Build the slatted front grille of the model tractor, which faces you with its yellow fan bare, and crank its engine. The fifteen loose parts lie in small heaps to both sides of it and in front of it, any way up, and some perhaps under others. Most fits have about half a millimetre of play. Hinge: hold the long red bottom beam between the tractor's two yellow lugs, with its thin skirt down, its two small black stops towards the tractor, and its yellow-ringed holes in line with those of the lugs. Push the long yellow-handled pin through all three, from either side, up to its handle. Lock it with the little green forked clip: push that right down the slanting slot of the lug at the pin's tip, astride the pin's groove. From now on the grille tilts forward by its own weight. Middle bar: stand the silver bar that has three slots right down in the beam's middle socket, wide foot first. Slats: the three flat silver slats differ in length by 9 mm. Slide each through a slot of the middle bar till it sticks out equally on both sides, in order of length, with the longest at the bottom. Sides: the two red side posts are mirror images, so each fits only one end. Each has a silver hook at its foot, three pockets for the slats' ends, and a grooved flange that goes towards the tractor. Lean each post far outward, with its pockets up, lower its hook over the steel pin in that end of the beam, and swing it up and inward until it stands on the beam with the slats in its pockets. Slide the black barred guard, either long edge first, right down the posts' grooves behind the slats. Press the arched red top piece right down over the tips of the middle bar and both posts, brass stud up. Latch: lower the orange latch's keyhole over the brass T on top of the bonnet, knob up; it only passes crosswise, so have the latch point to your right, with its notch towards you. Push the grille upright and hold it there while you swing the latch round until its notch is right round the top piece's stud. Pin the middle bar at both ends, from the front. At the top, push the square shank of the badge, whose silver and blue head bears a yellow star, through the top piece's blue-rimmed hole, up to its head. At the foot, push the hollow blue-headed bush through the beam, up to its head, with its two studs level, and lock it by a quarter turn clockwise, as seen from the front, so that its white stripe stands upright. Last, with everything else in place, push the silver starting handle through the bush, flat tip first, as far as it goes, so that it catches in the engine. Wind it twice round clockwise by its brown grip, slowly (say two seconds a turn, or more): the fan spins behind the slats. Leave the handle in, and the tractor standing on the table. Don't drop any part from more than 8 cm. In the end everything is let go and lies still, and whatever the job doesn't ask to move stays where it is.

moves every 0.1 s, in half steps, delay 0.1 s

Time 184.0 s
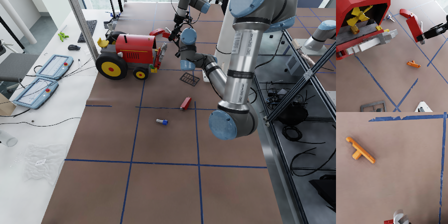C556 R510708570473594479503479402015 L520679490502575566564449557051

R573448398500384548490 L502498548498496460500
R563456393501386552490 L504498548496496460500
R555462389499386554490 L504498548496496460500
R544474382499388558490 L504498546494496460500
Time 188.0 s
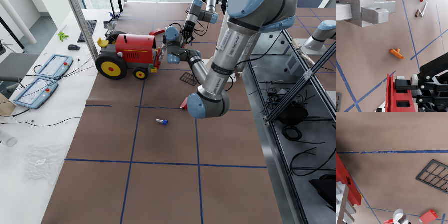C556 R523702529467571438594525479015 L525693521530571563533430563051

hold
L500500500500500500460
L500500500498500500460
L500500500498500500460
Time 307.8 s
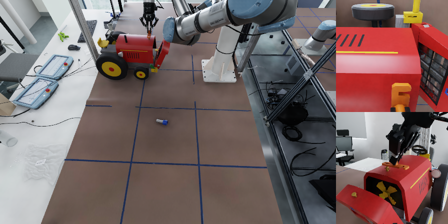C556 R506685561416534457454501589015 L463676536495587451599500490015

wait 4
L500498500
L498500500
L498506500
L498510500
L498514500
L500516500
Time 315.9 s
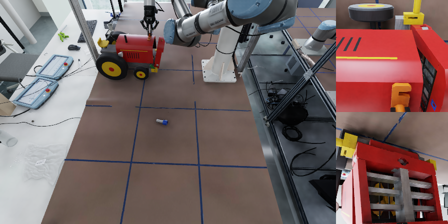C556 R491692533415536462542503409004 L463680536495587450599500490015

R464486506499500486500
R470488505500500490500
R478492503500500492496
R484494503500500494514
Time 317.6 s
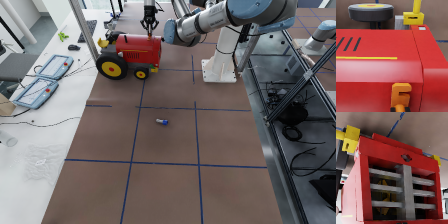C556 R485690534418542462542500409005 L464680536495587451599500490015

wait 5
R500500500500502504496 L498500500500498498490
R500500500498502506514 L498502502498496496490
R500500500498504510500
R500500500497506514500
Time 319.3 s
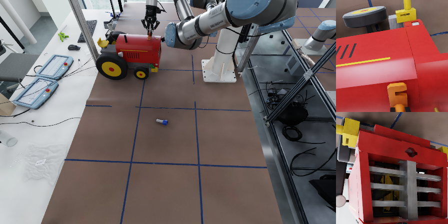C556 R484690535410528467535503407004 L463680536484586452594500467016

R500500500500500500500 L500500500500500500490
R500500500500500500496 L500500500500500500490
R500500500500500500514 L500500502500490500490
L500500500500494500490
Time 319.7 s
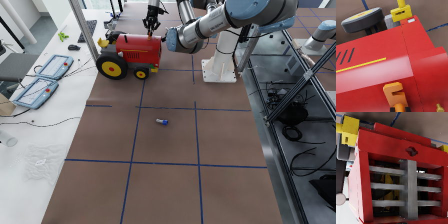C556 R484690534410527467535503406004 L463680536480586454592500461016

hold
hold
R496500504500500500495
R494498506500502500487
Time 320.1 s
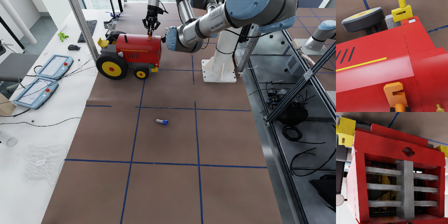C556 R485690534410527466536503407018 L463680536481586454592500461016

R494498506500502500487
R494498506500502500487 L502500498498488500490
R496498502500500500495 L500500498498478498490
L500500498498466498490
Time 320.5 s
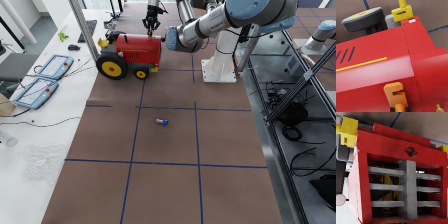C556 R484690534410527467535503406004 L463680536481586453593500463016

L500502498498456496490
L500502498498452496490
L502502498498452496490
L502502498498464498490
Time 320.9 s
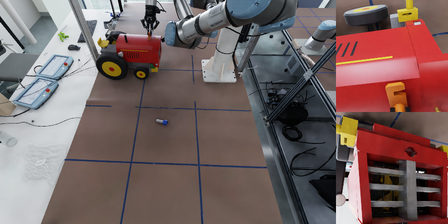C556 R484690534410527467535503407004 L463680536491586450598499480016

L502504498498476498490
L502504498498486500490
L502504498498492500490
L502506498
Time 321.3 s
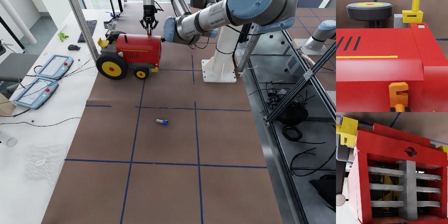C556 R484690534410527467535503407004 L463680536496586449599498490016

L502506498
L502506498
L502508498
L502506498
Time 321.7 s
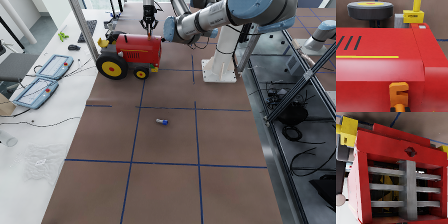C556 R484690534410527467535503407004 L463680536497586449600498491016

L502506498
L502504498
L502504498
L502504498
L502504498
L502504498
L502504498
L504504498500504500490
R500498500 L504504498500508500490
L504506498500510500490
L504506498500510498490
L504506498500508498490
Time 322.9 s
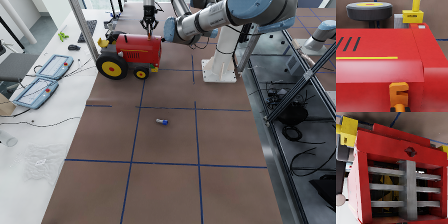C556 R484690534410527467535503407004 L463680536495586449599498488016

L504506498
L502506498
L502506498
L502504498
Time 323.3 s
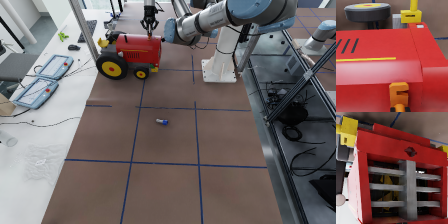C556 R484690534410527466535503407004 L463681536495586449599498486016

L502504498
L502504498
L502504498
L502504498
L502504498
L502504498498504500490
L504506498498510500490
L506506498498518500490
L508506498500524500490
L510506498500532500490
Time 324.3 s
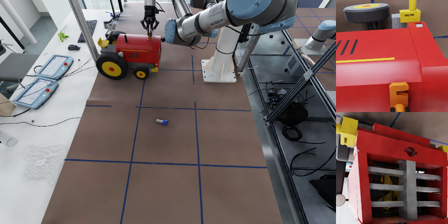C556 R484690534410527466536503407004 L464681536492586449598498481016

L510506496500536500490
L512506495500544498490
L512506493500548498490
L514506493498554498490
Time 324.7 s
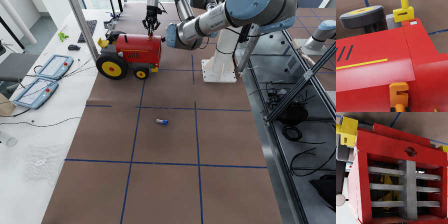C556 R484690534410527466536503407004 L465681536484586452594498465016

L514506491498558500490
L514504491498562500490
L513504489500564500490
L513504489500564500490
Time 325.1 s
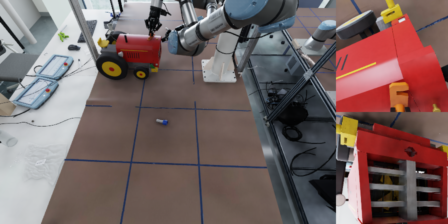C556 R484690534410527466536503407004 L466681535472586457582498443016

L513504487500566500490
L511504487498566500490
L511504485498566500490
L511504485498564500490
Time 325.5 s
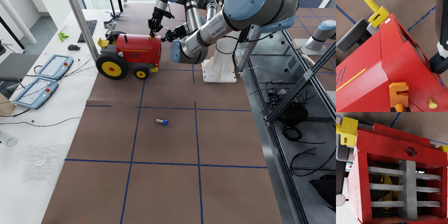C556 R484690534410527466536503407004 L467681534461586466564498423016

L509504486498564500490
L509504484498564498490
L509504484498564498490
L507504484500564498490
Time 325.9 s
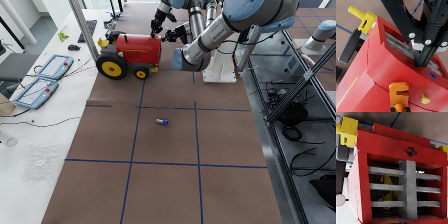C556 R484690534410527466536503407004 L468681533454586477541498409016

L507504484500566500490
L505504488500550500490
L504504490500534500490
L502504492498518500490
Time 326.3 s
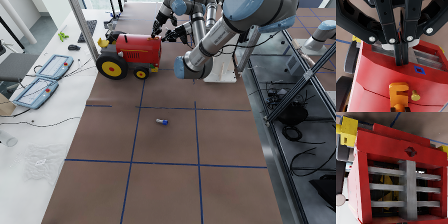C556 R484690534410527466536503407004 L469681532449586490517498402016

L502504494498510500490
L502504496
L502504496
L502504496
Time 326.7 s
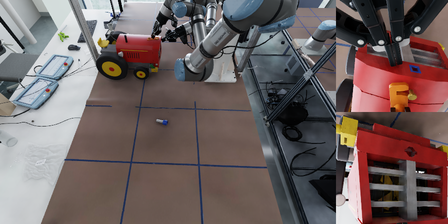C556 R484690534410527466536503407004 L469681531449585491513498401016

L502504496
L502504498
L502504496500506498490
L502502496500512498490
L502502494500520498490
L502502492500526498490
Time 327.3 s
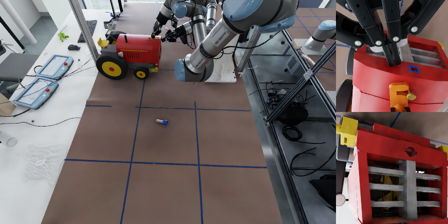C556 R484690534410527466536503407004 L469681531449586493510498401016

L500502492500530500490
L500502492500532500490
L500502492500530500490
L500502492500528500490
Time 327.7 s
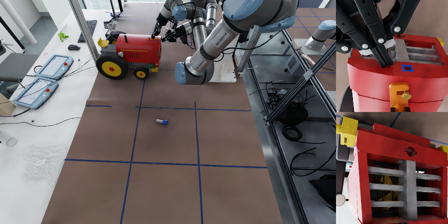C556 R484690534410527466536503407004 L469681530448586499497498400016

L500502492500526500490
L500502492500524500490
L500502492500522500490
L500502494498520498490
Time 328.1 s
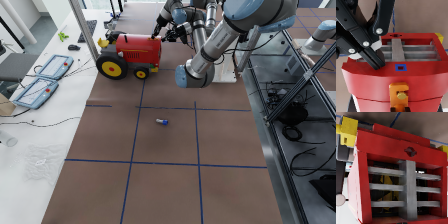C556 R484690534410527466536503407004 L469681530448585505487498401016

L500502494498514498490
L500502496498510498490
L500502496
L500502496
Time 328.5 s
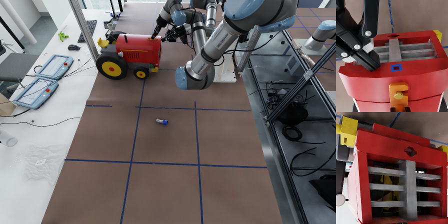C556 R484690534410527466536503407004 L469681529449586508481497402016

L500502496
L500502496
L500502496
L500502496
L500502496500500500514
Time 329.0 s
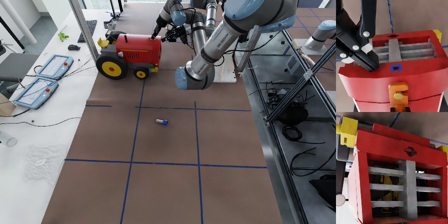C556 R484690534410527466536503407004 L469681529449586508480497402016

L500502496500500500511
L500502496500500500511
L500502496500500500511
L500502498500498500510
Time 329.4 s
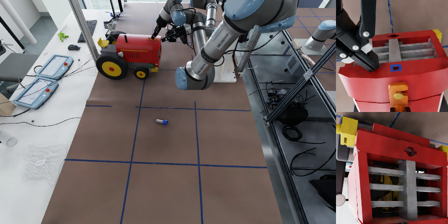C556 R484690534410527466536503407004 L469681529449586508480497402028

hold
hold
hold
hold
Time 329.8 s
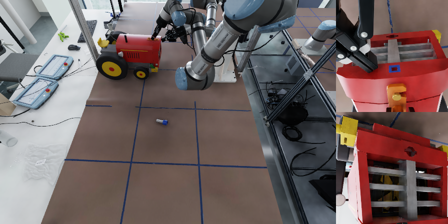C556 R484690534410527466536503407004 L469681529449586508481498402026

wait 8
R536500496 L512480497
R570500495 L524460495
R583508510528490505496 L547430488504496500500
R583518526554480507514 L565406481508492498500
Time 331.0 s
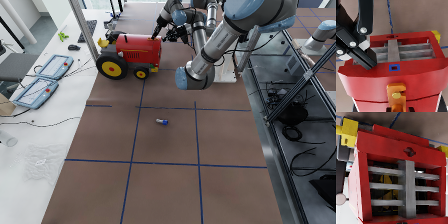C556 R489690534410527467535504407004 L470678529449586508481497402026

R558526545581468510500 L570420467524476495500
R535532558599460513500 L570444453538462494500
R517536567607454513500 L563470441548452492500
R504538574613450512494 L559494433556444489500
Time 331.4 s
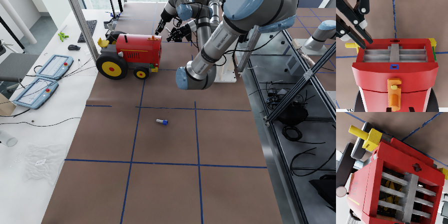C556 R495693540413535465546536419019 L479669525449586511492508401026

R494540578613448512486 L555504431559440487500
R488542581615446510486 L553510429561438485500
R484542583613442508486 L553512429561438483500
R480544585612440507494 L551514429561438481500
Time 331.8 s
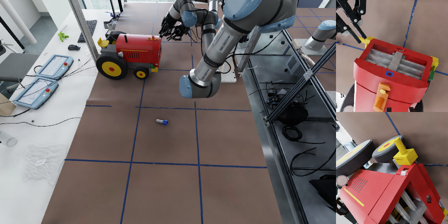C556 R494698549418547467557569456005 L485670516450584520517532407026

R476544587612438505500 L551514429561438479500
R474546587610436503500 L551514429561438477500
R470548590608432499500 L551514429561438475500
R468548592606430495496 L553514429561440473500
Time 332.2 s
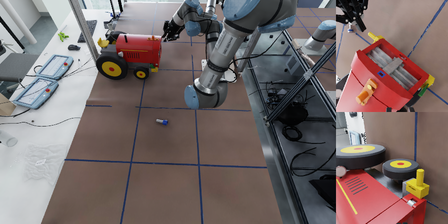C556 R491703560425560472561579507004 L491672508451582528543551425026

R463550594604426491514 L553514429559440471500
R461552596601424487500 L553512429559440469500
R455552596597420483500 L551512429558442467500
R451554599595418479500 L551512429558442465500
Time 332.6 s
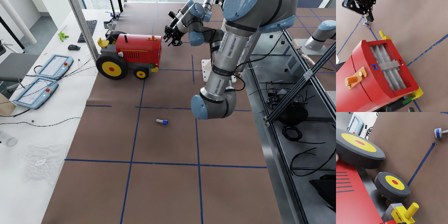C556 R486709571435574480553562557011 L497674500453580536565560453026

R445556601589414474494 L551512429558442463500
R441558603587410470486 L551512429558442463500
R437560605578406464486 L551512429558444461500
R433560605572404460486 L551512429558444459500
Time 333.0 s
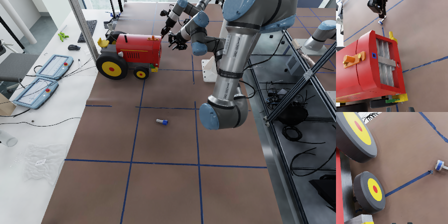C556 R479716584450586490531529591010 L503676491455577544582556485026

R427562608564400455494 L551510429556444457500
R421562608556398451500 L551510429556446457500
R413564610546394450500 L551510429556446455500
R409564611535392446500 L551512431556448453500
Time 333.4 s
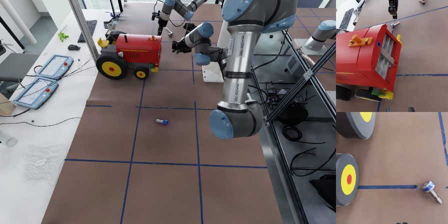C556 R470724597470595498493500600005 L509677483457574552590541517026

R407572609523394447496 L551512429556448451500
R407580605515396445514 L551512429554450449500
R428590578508422458500 L543512438546456456500
R451596552503448470500 L535510446538464462500
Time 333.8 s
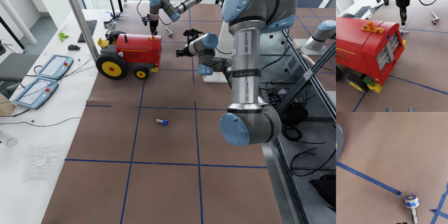C556 R459734610493600501451496587002 L515679475459569560589515543026

R471574529499470482500 L524506463527474475500
R487552513500486492494 L515504475517484483500
R494530504500492496486 L507502486510490492500
R496514500500496498486 L504500492504496496500
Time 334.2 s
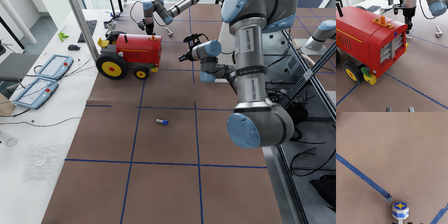C556 R456742614500600500441499580018 L518679471460567563585501553026

R500508498500498500486 L502500496
R500504496500498500494
R502502496
R502502496
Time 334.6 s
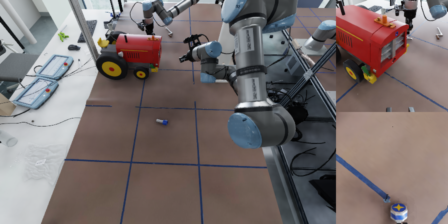C556 R456743614500600501440500580005 L518680471460567563585500553026

hold
hold
hold
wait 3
R494502496498500500535
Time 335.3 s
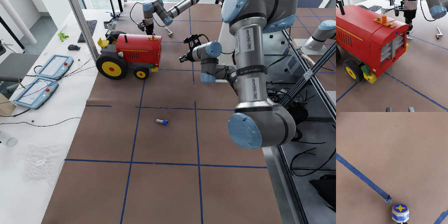C556 R456743613500600501439499580004 L518679471460567563585500553026

R490504492498500500535
R485508489498500498535
R481512487500500498535
R481514489500500498524
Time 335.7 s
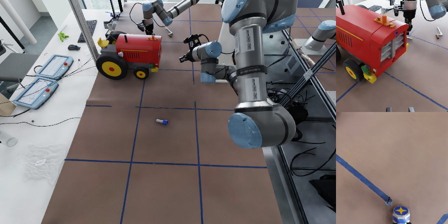C556 R455744612500600500439500580031 L518680471460567563585500553026

R481518489500500500508
R486522493
R490526494
R496528496
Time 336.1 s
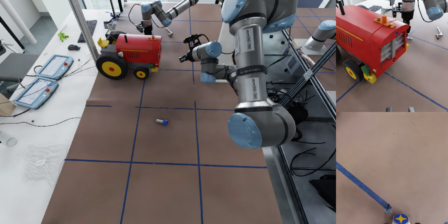C556 R453746611500600500439500579039 L518679471460567563585500553026

R498530498
R500530500
R500530500
R500526500
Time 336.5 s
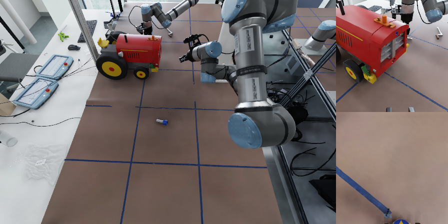C556 R452749611500600500439500579039 L518679471460567563585500553026

R500522500
R500516500
R500510500
R500506500
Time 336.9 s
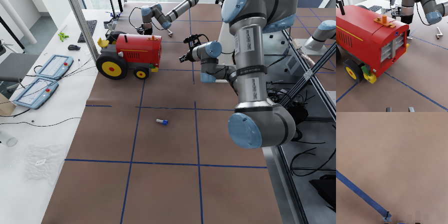C556 R452752611500600500439500579039 L518679471460567563585500553026

hold
hold
hold
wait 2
R500498500500500498461
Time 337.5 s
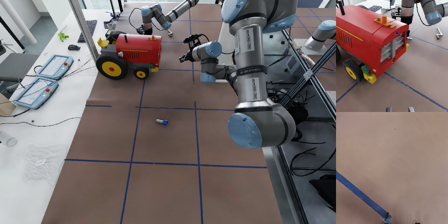C556 R452752611500600500439500580039 L518679471460567563585500553026

R500498500500500498461
R500498500500500498461
hold
R498498502500500500472
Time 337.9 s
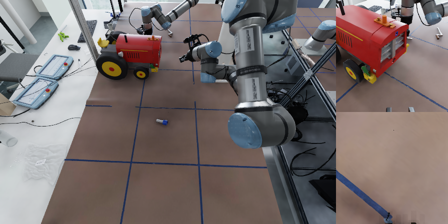C556 R453752610501600500439501579027 L518679471460567563585500553026

R498500502500500500474
R498500502500500502474
R498500502500500502474
hold
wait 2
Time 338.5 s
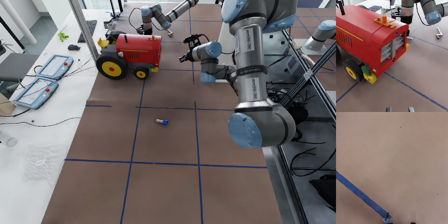C556 R452752611501600500439500579027 L518679471460567563585500553026

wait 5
R500466498 L498506508502498502500
R500432500 L497510516504498504500
R524386491500482500490 L493516528508496508500
R545350482502464502490 L490522541512496509500
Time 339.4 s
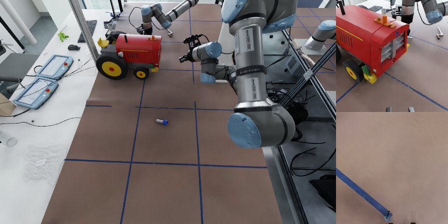C556 R453747610500600500439500579027 L518680472459566563584501554026

R582340462506436504490 L488526549513496511500
R613340444508412506490 L487528553515496511500
R634352423510394508490 L487530555515494513500
R649364403512384507490 L487530557515494513500
